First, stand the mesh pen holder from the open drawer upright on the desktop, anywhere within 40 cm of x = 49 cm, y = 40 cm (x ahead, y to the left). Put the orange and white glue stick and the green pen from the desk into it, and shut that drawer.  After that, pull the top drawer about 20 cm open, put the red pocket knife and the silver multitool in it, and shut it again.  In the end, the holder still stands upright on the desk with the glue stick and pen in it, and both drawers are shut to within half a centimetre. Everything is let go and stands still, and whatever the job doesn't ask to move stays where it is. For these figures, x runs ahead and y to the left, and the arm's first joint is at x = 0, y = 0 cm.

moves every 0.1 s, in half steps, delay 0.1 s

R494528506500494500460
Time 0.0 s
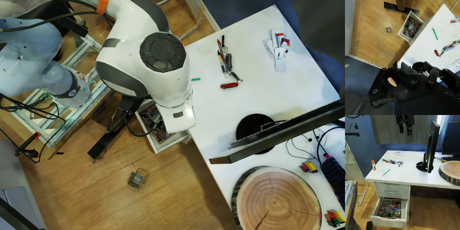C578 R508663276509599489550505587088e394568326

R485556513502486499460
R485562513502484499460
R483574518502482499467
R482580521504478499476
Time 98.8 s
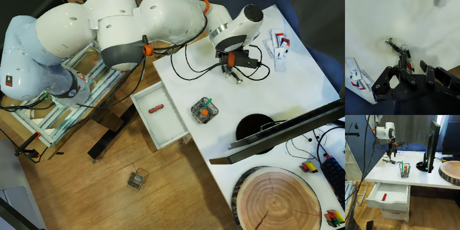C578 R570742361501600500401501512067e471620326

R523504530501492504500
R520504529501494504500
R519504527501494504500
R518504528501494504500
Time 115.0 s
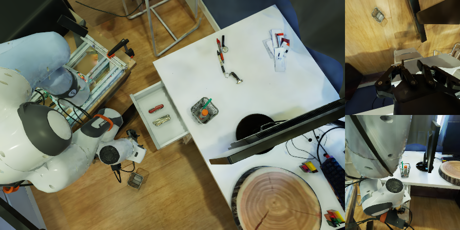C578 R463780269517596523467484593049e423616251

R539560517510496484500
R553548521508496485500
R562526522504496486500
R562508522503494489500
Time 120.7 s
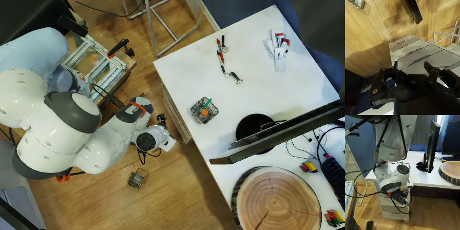C578 R496777287518594528486474596088e440619259

R467474496498496507500
R474478498498496507500
R478476497497496505500
R484476495
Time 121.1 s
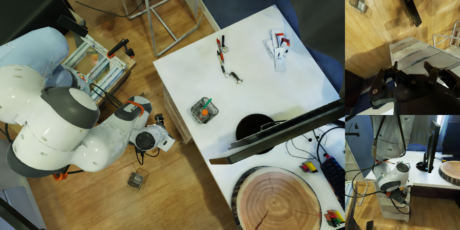C578 R493776287516595528486474596088e440616260

R490480495
R492486496
R497494499
hold
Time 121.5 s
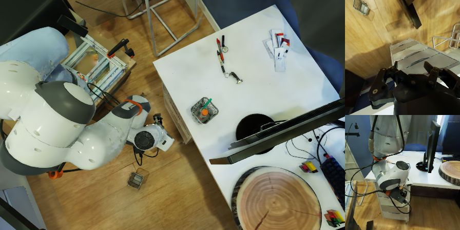C578 R492773286514595527485475596088e439613261

R503504501
R503506501
R504506501
R504506501
R504506501
R504506501
R504506501
R504506501
R504504501
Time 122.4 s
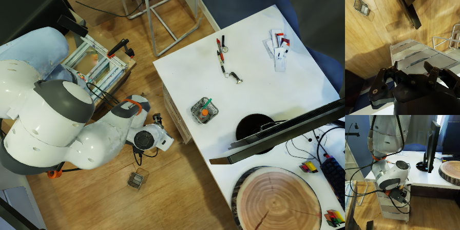C578 R491773286514595527485475596088e439612261

R504504499
R504502499
hold
hold
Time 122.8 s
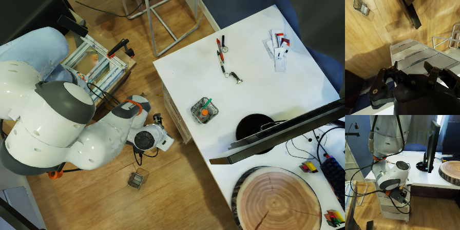C578 R492774286514595527486475596088e439613261

hold
hold
hold
hold
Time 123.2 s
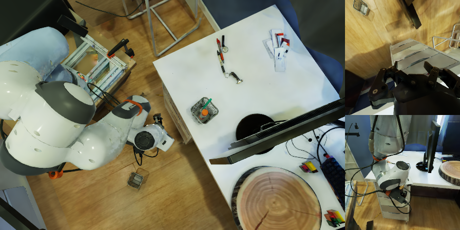C578 R492774286514595527486475596088e439613261

hold
hold
hold
hold
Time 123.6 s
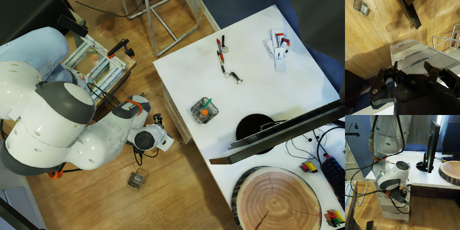C578 R492774286514595527486475596088e439613261

hold
hold
hold
hold
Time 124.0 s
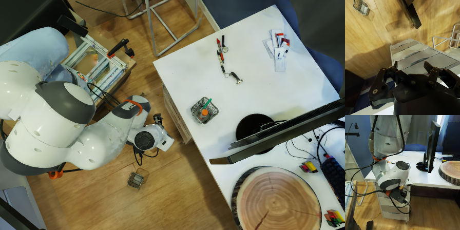C578 R492774286514595527486475596088e439613261

done
